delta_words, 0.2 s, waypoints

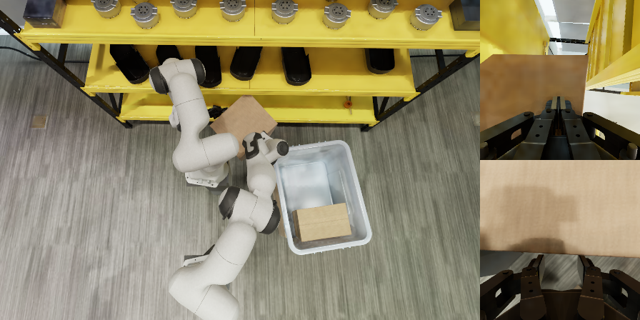R 103 1380 408, -29 91 29, 69 -1 72, 40. L -90 1371 638, 94 13 30, 11 -99 11, 1. Camera 1648, 0 97 23, 100 0 0

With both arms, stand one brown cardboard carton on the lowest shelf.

R left 45 down 30 away 50 tipaway 1 tipleft 2 open 16 L left 5 down 40 away 30 tipaway 2 ccw 3 tipright 1 close 1
